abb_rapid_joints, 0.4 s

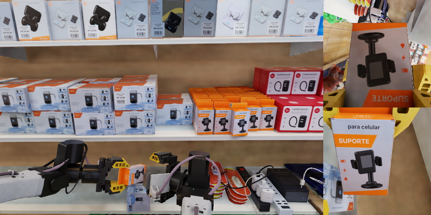R joints -11 50 37 -1 -63 -87, 271 -133 193, 60 79 -10, 28 -9 96, 86. L joints -28 72 50 6 47 -95, 268 -46 187, 25 -95 -19, 33 -11 94, 48. Camera -321 -173 577, 96 1 -26, 1 -100 0
T_ROB_R: MoveAbsJ [-11.5,49.6,36.7,-1.3,-63.3,-87.1], vmax, fine, tool0;
T_ROB_R: g_MoveTo 85.9;
T_ROB_L: MoveAbsJ [-27.7,71.6,49.6,5.6,47.1,-95.1], vmax, fine, tool0;
T_ROB_L: g_MoveTo 48.4;

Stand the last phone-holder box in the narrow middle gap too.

T_ROB_R: MoveAbsJ [-10.1,50.1,35.3,-0.6,-62.0,-85.8], vmax, fine, tool0;
T_ROB_R: g_MoveTo 86.6;
T_ROB_L: MoveAbsJ [-28.5,71.4,49.6,6.3,47.6,-96.4], vmax, fine, tool0;
T_ROB_L: g_MoveTo 5.8;
